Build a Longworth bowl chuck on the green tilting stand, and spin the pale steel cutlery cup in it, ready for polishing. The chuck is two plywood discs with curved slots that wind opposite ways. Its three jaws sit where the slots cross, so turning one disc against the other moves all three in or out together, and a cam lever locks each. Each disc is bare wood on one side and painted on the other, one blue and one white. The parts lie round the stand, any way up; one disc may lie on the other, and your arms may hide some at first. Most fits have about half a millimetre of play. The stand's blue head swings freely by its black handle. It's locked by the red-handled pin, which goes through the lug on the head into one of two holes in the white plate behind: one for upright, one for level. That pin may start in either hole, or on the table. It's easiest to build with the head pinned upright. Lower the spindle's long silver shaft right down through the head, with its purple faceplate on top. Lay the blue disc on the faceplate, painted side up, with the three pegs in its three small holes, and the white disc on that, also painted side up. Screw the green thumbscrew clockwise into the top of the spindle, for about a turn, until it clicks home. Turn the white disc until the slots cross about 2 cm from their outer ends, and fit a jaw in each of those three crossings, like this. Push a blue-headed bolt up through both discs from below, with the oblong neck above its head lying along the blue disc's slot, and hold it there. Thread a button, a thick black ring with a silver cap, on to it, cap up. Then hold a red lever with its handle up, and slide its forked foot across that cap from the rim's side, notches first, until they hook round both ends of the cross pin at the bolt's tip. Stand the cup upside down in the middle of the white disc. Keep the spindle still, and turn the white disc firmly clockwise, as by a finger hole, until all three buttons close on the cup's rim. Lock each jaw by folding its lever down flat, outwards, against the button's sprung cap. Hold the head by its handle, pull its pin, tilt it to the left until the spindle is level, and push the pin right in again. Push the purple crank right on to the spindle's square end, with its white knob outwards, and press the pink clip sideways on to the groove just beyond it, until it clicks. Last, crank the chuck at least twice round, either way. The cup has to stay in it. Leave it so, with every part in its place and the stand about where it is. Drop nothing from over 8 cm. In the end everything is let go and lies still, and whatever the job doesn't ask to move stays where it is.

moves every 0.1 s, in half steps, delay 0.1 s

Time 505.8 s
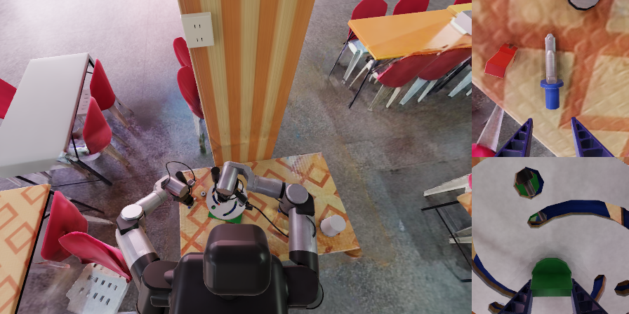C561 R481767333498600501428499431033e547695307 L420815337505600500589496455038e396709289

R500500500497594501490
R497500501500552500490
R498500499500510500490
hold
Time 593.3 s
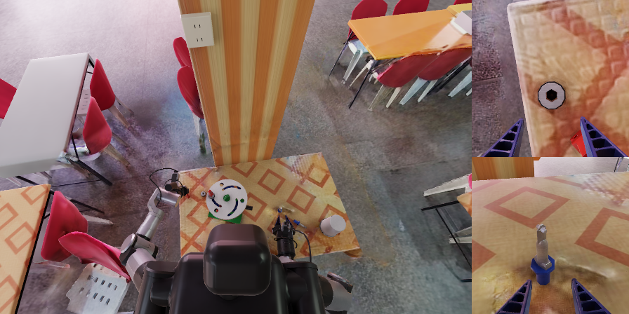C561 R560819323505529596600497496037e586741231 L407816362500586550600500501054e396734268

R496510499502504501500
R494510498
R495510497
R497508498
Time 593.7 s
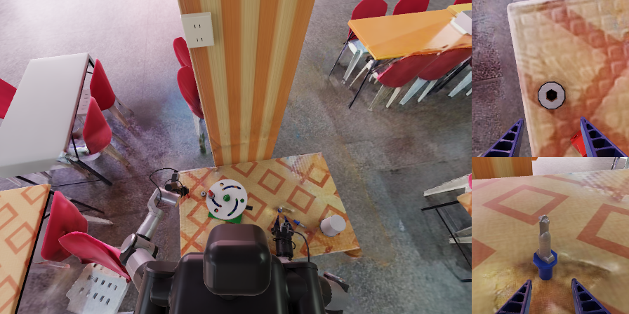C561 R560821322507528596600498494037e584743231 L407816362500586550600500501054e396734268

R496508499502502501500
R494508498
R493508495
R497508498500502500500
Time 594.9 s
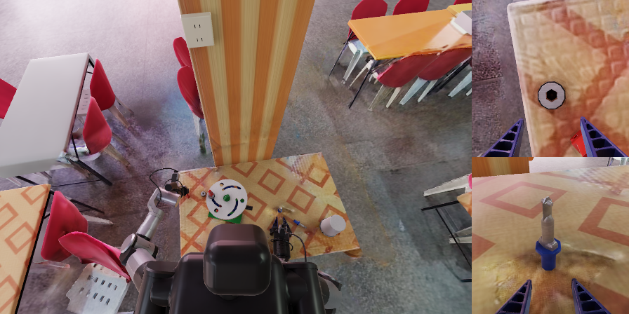C561 R558824322509526596600498491037e578746233 L407816362500586550600500501054e396735268

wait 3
R498504510501500503500 L501510506
R498508520 L502522508
R499508526502498501500 L500526510
R499508526502496501500 L498526510
R500508524 L499524512
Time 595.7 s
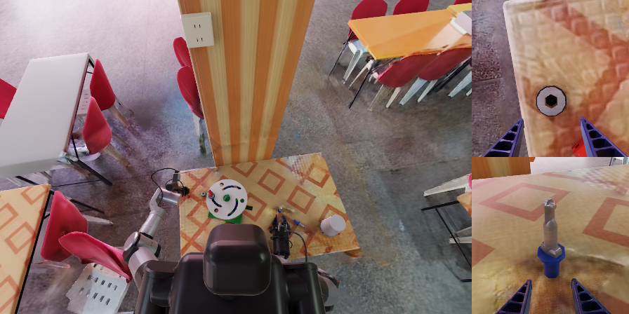C561 R558826327508525596600501492037e577747236 L407822365499587550600500501054e400735271

R502506526 L501524513
R502506526 L500524514
R503506524 L498522513
R503506514 L497514508
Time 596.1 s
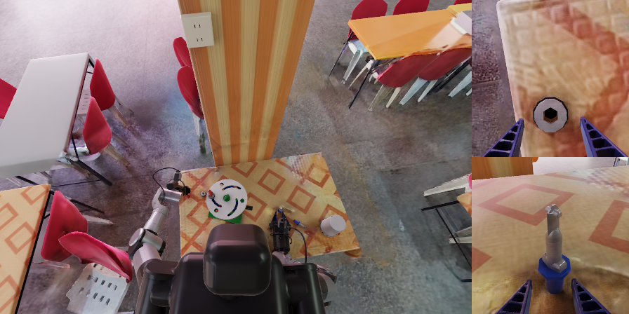C561 R558827332507525596600500493037e576748239 L407826367500587550600500501054e403735274

R503504509 L499508504
R503502507 L501506503
R502500504502502501463 L501504503500500500460
R503500502500502500463 L501500503500500500460
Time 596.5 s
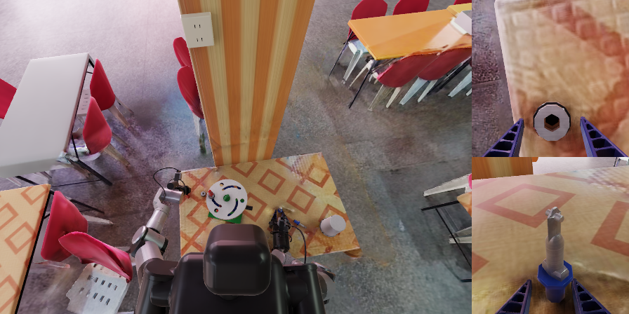C561 R558827333507525596600501492022e575748241 L407827367499587550600500501040e405735276

R502500501500500500478 L502500501501500498460
R502500501500500500485 L502500501501500498468
R503500499501500498485 L500500500500500500468
R502500501501500498485 L500500500500500500468
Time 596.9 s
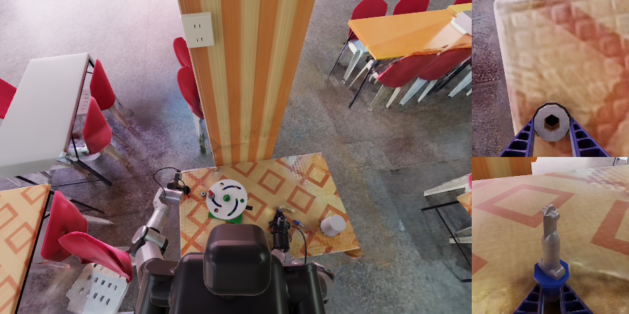C561 R558827333507525597600501492015e576747240 L407827368500587550600500501033e404735275

R500460500 L500460500
R500418500 L500420500
R502442501 L500438507
R494482501 L504480505
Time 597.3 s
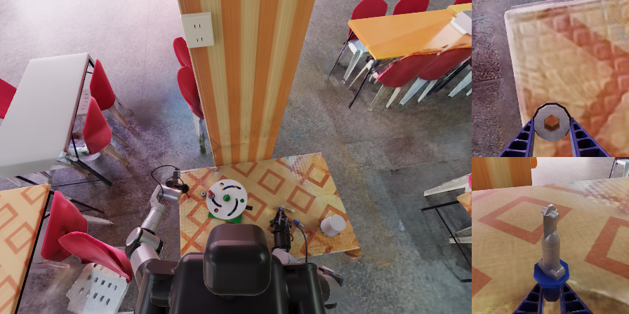C561 R558817333507524597600500492015e581745237 L407817368500586550600500501033e400733274

hold
hold
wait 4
R492496494499496502490 L501488496500502500490
R484492489499492502490 L502478490500504500490
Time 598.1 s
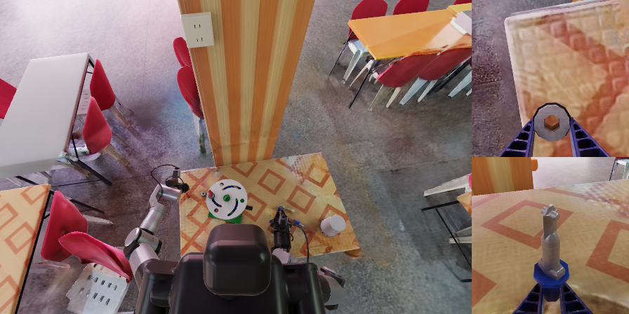C561 R557817333506525597600501493015e582744236 L407817367500587550600500500033e398733273

R479492485498492499490 L505474489500506500490
R475492483498492499490 L507474490500506500490
R477492484499490502490 L506472492501506498490
R480492484499490502490 L507472490501506498490
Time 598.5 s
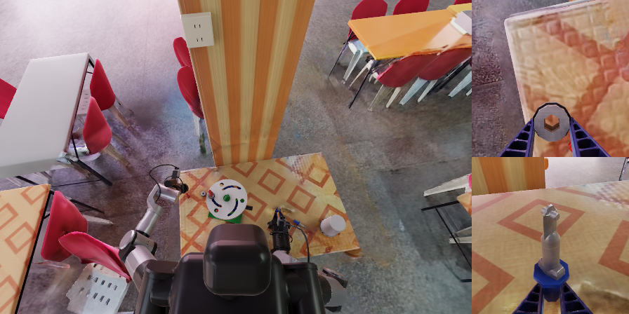C561 R553815330500526597600501499015e584742235 L408811365502587550600500496033e394731270

R479492485499492502490 L504476491
R475492487500492500490 L507476490500506500490
R474492489498490499490 L508474488500508500490
R475492487497490501490 L510474490500508500490
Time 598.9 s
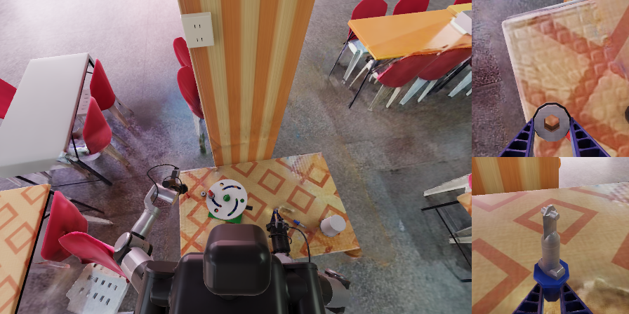C561 R547813327494527596600502506015e587741234 L410806362504587550600500491033e390729268

R476492488499490502490 L510474490500508500490
R474494489500490500490 L508474488500508500490
R474492489500490500490 L508474488500506500490
R475492490500490500490 L510476490501506498490
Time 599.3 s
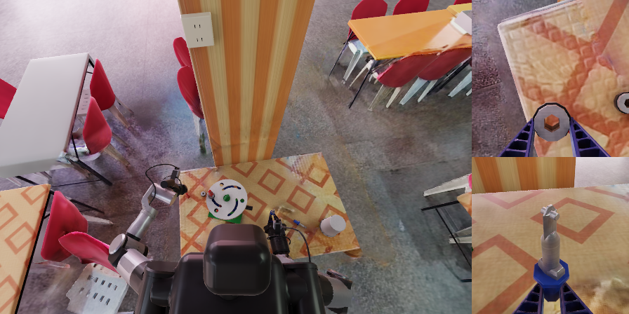C561 R543812325488527595599503512015e588740234 L411801360506587549599500487033e387727266

R477494491500490500490 L510476490501508498490
R475494490500490500490 L508476488500508500490
R472490491500490500490 L511474488500508500490
R471490492500490500490 L512474489500508500490
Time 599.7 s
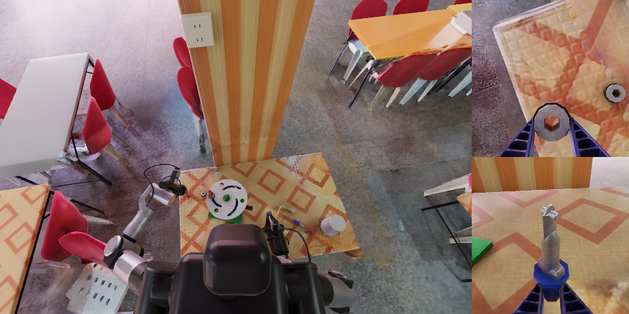C561 R538811323481528594598503519015e589739234 L413796357510587549598500481033e385725265

R473492493500490500490 L511476488500508500490
R474492492500490500490 L511476488500508500490
R476492493500492500490 L510478490502508501490
R473492493500492500490 L511476491502508501490
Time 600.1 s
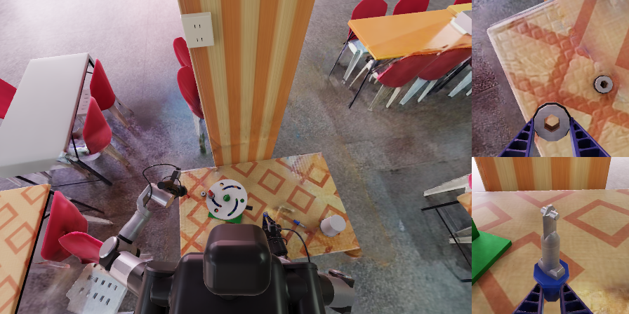C561 R532809322476528593597503525015e590738234 L415791355512587548597500476033e382722263

R473492493500490500490 L511476488500508500490
R473492493500490500490 L512476489501510498490
R473490493500490500490 L511476488500510500490
R473490493500490500490 L511476488500508500490
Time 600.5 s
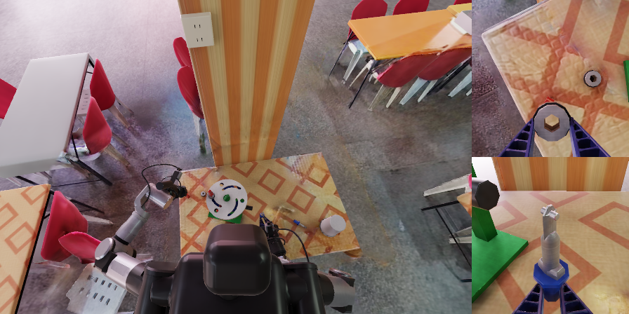C561 R527807320469528591595504531015e590738235 L417787352515587547595500470033e380719262

R475492495501490498490 L512474489500508500490
R475494495500490500490 L512478489500508500490
R473492493500490500490 L512478489500510500490
R475492495501490498490 L514476487500510500490
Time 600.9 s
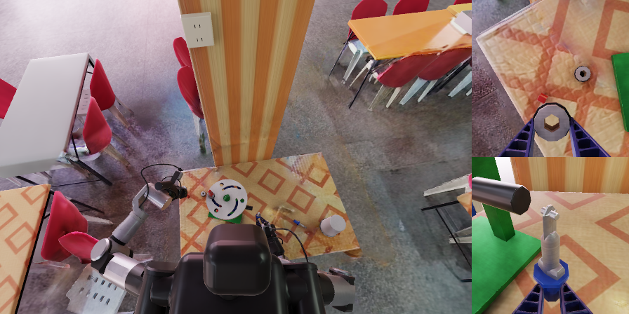C561 R521806319463528589593503537015e591737236 L420782349518587546593500464033e378717262

R473492493500490500490 L512476489502508501490
R475492495502492501490 L515476489503510499490
R472492495502492501490 L514478487501510498490
R470494494500490500490 L512476489500510500490
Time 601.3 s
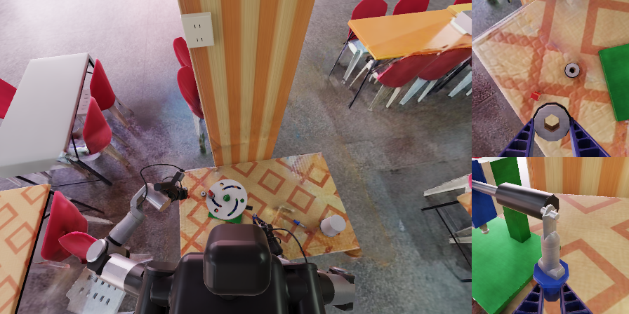C561 R516805318458528586590503543015e591737237 L423778347521587545591500458033e376714261

R473492496500490500490 L512478489500508500490
R476492496500490500490 L514478490500508500490
R476494496501490498490 L515478489500510500490
R473494496501492498490 L517476490502512501490
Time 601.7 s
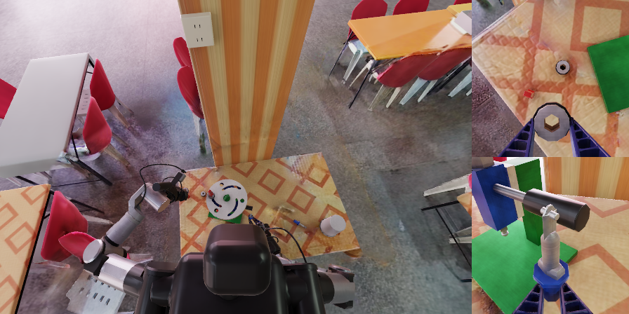C561 R510803317452528583587503549015e591737238 L425774344524587543588500452033e375711261

R473494496502492501490 L517476490502510501490
R471492497502490501490 L517476490501510498490
R473494496500490500490 L515476489501510498490
R473492496500492500490 L514478490500510500490
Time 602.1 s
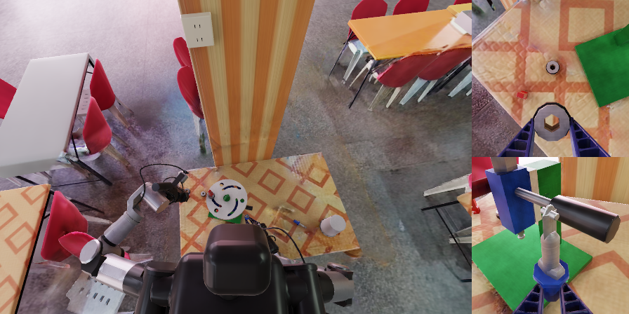C561 R505802316447527580584503555015e590738240 L429769341527587542584500445033e374709261

R476494496500492500490 L515480489500510500490
R475494497502492501490 L517478490502510501490
R478494500503492499490 L518480488502512501490
R478496497500492500490 L520480489500512500490
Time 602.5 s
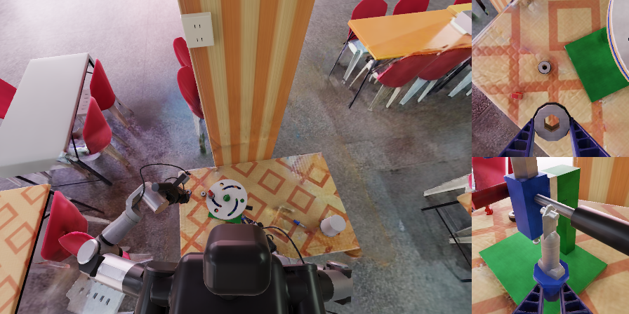C561 R500801316442527577580503560015e590738242 L432765338530587539579500438033e373706261

R480496498500492500490 L518478488500512500490
R477494498502492501490 L518476488501512498490
R481494499503494499490 L514482490501508498490
R484496499501494498490 L516484491502508501490
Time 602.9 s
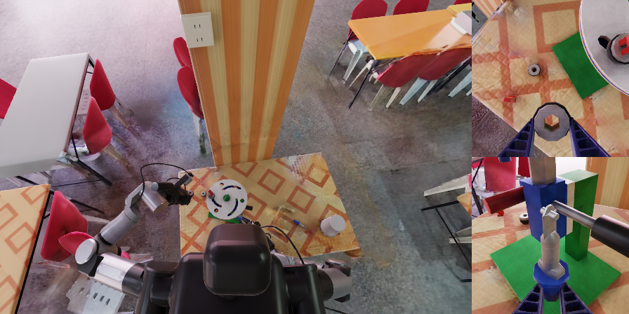C561 R496800315439526575578502563015e589738244 L435762336533587537575500433033e373705262

R483498500500494500490 L520482489502512501490
R482494502500494500490 L522482489500514500490
R483496500500494500490 L520484489500512500490
R483494500502494501490 L521482488500512500490
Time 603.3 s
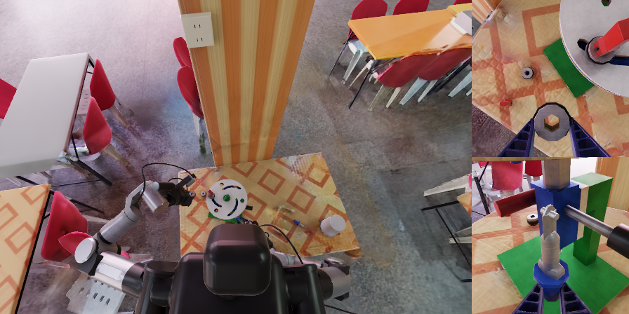C561 R493799315436526572575502566015e589739245 L439758333536587534569500427033e373704263

R483494500502494501490 L522482486500512500490
R490498500 L512488494500508500490
R492494502 L513490492500508500490
R489492502500496500490 L520488489500510500490
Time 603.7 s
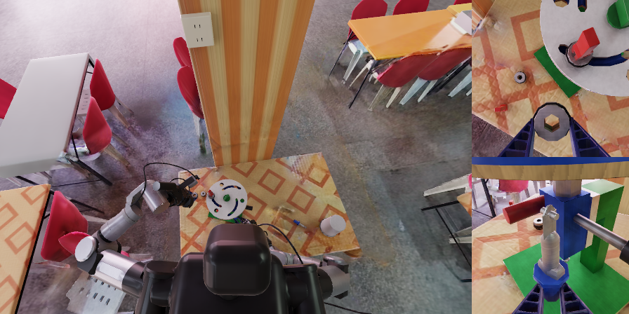C561 R490798315434526570573502568015e588739247 L443755331538587531564500423033e374703265

R486486503 L524486487500512500490
R488486504501496498490 L525488488500514500490
R488486504501496498490 L525488488501514498490
R491488506502496501490 L522488489501512498490
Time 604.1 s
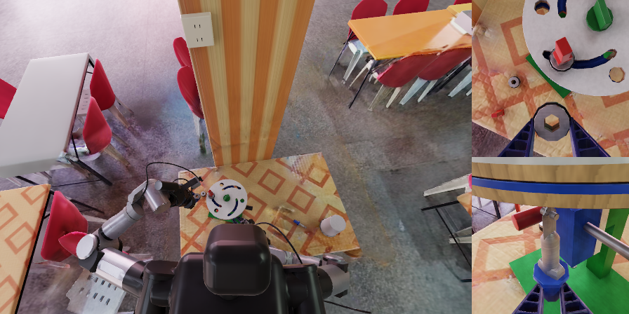C561 R487796316432526568571502570015e588739248 L447753328540587528556500417033e375702267

R497492505 L522488489500512500490
R501498503 L526490487500512500490
L529490486500514500490
L529490486500514500490
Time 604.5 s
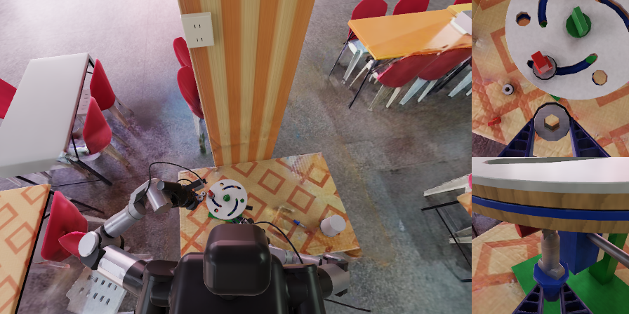C561 R486795316431525568570502571015e588739248 L452751326542587524549500413033e376702269

L528490488500514500490
L521494490500512500490
L521494490501510498490
L525494488500512500490
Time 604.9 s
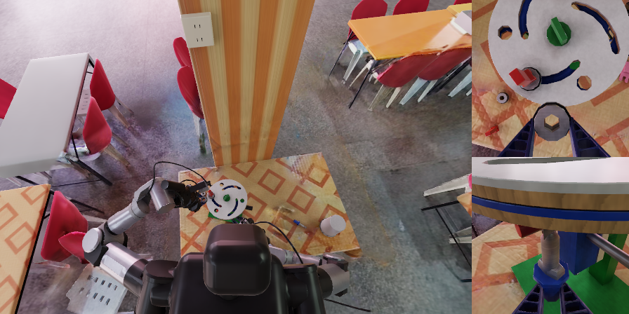C561 R486795316431525568570502571015e588739248 L456749324544587521542501409033e378703273

L530494489500516500490
L530494489500514500490
L527496489498512499490
L521496490498510499490
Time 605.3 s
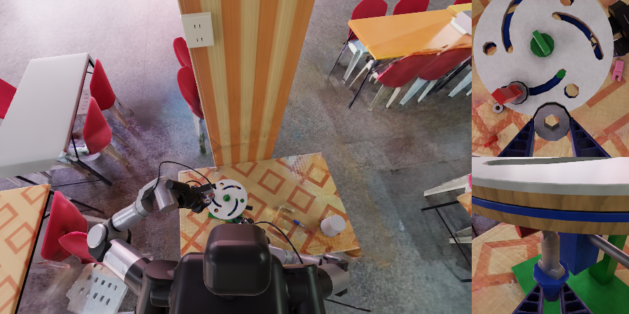C561 R486795316431525568570502571015e588739248 L462748321546587516532501405033e380704276

L522498493500510500490
L527500492500512500490
L528502491500514500490
L527500492500514500490
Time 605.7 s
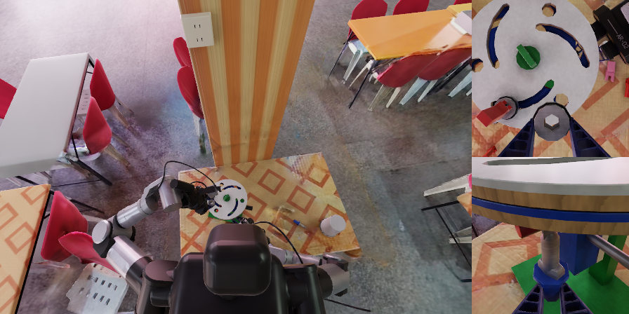C561 R486794316431525568570502571015e588739248 L467748319547588512524501403033e383705279

L527500492500514500490
L521500495500510500490
L521504495498508499490
L525508493498510499490
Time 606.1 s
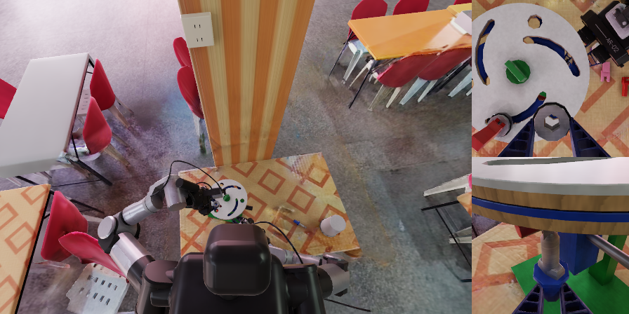C561 R486795316431525568570502571015e588739248 L472749317548587508516500401033e387706283

L526508494500510500490
L525506495500510500490
L522506496500510500490
L519506496500508500490
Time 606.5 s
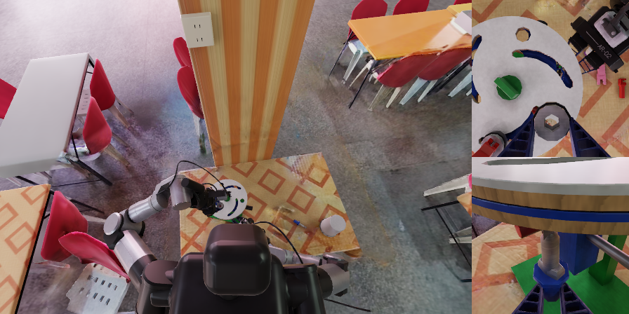C561 R486795316431525568570502571015e588739248 L476750316548588505509500400033e390707285

L514504497
L510506500500504500490
L510510500
L510510500500504500490
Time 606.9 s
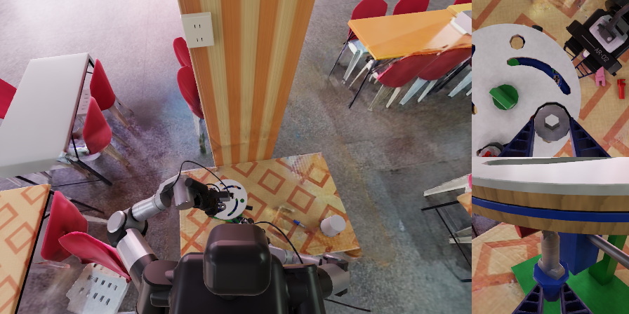C561 R486795316431525568570502571015e588739248 L478752316548588504506501400033e392708287

L511508498
L512508501
L510508500498502499490
L509506501
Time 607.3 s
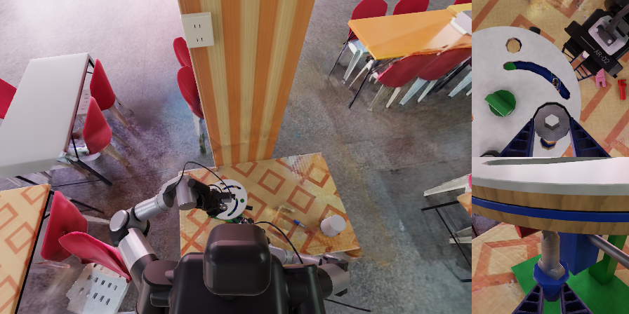C561 R486795316431525568570502571015e588739248 L480753316548588502505500400033e393709287

L509504501500502500490
L507504500
L507504500
L508506498501502498490
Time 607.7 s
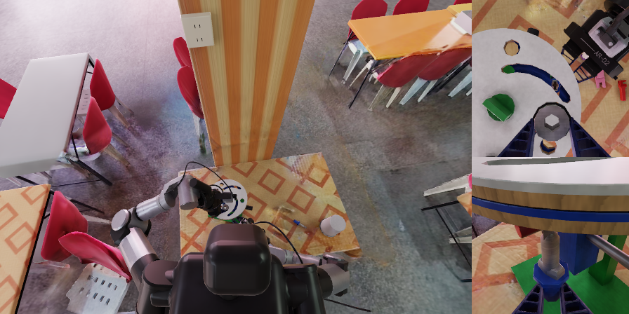C561 R486795316431525568570502571015e588739248 L481754316548588502504500400033e394710288

L508506498
L507506497498504499490
L508504498
L507504500
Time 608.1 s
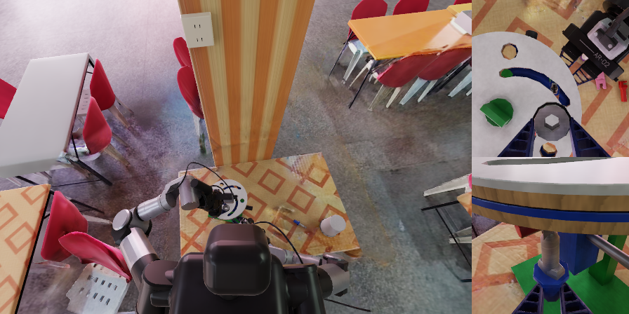C561 R486795316431525568570502571016e588739248 L482756315548588501502500400033e395711288

L507504500
L507506500
L507504500500502500490
L504502501
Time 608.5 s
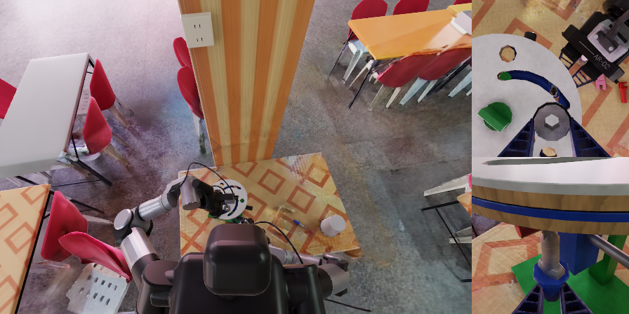C561 R486795316431525568570502571016e588739248 L483757315548588501501500400033e395711288

hold
hold
hold
R503498499502500497490
R504496501502500494490
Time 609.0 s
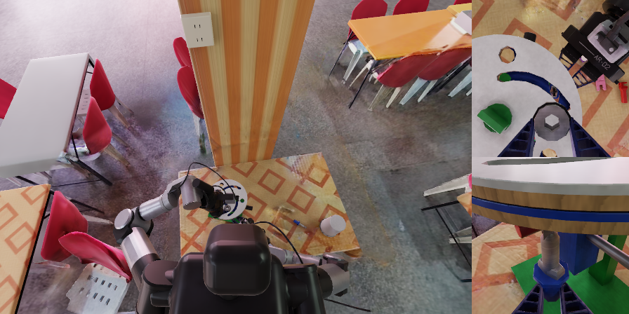C561 R487795316431525568570500571016e589738249 L483757315548588501501500400033e396711288

R503492499501500496490
R500490500
R498492499
R498492499
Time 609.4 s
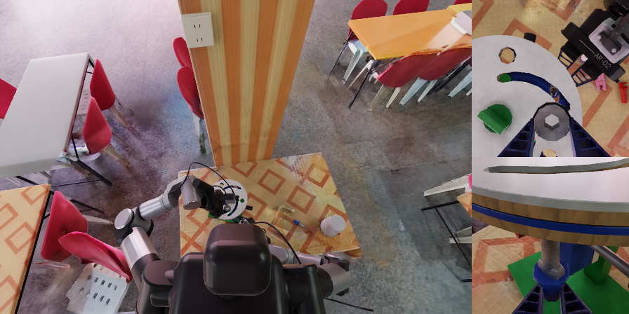C561 R487793316432527568570498571016e590738249 L483757315548588501501500400033e396711289

R498492499
R498492499
R498494499
R498494499
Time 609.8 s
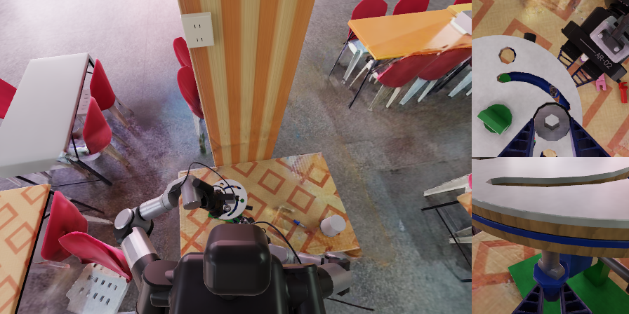C561 R487792316432527568570498571016e590737249 L483757315548588501501500400033e396711289

R498492499
R498490499
R498490499
R498492499
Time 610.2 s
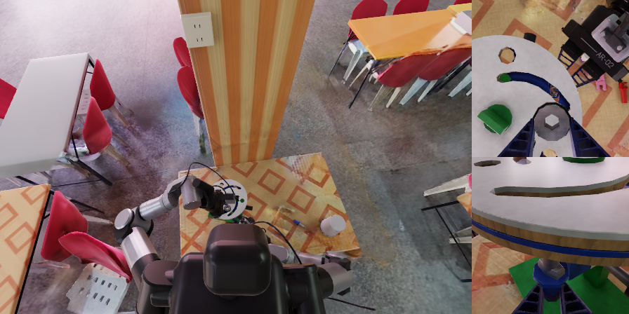C561 R487791316432527568570498571016e591737250 L483757315548588501501500400033e396711289

R498494499
R498494499
R498492499
R498492499
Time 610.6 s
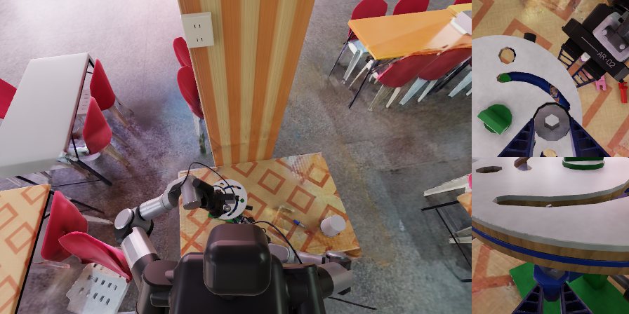C561 R487789316432527568570498571016e591736250 L483757315548588501501500400033e396711289

R498492499
R498492499
R498494499
R498494499
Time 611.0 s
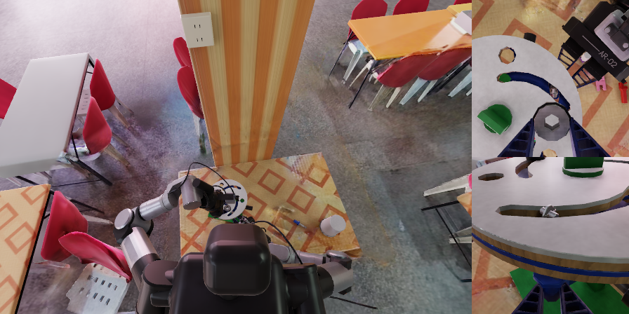C561 R487788316432527568570498571016e592735251 L483757315548588501501500400033e396711289

R500492500
R500490500
R498490499
R498490499
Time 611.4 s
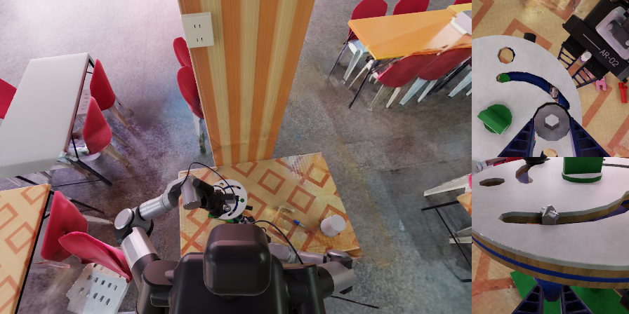C561 R487787316432527568570498571016e592735251 L483757315548588501501500400033e396711289

R498494499
R498494499
R498494499
R498492499
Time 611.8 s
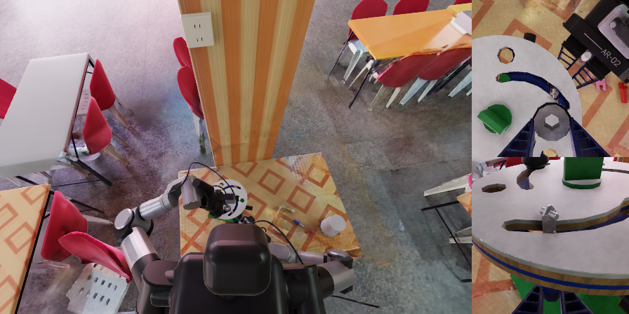C561 R487785316432527568570498571016e593734251 L483757315548588501501500400033e396711289

R498490499
R498490499
R498494499
R498494499
